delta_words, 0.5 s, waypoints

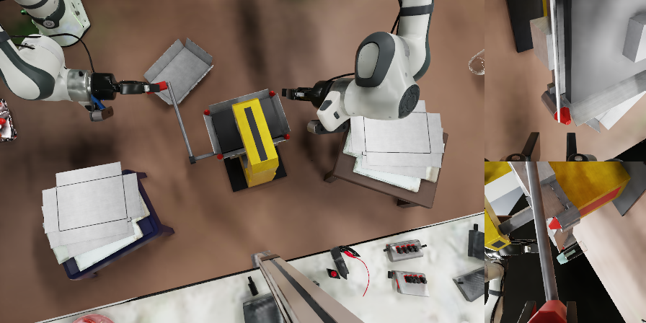R -251 854 400, 99 14 3, -14 86 49, 25. L 135 856 385, -58 72 38, -81 -53 -25, 24. Camera 1078, 0 98 21, 100 0 0

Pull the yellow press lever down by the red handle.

R right 30 up 118 near 100 tipnear 1 cw 1 tipleft 1 close 25 L right 0 close 1
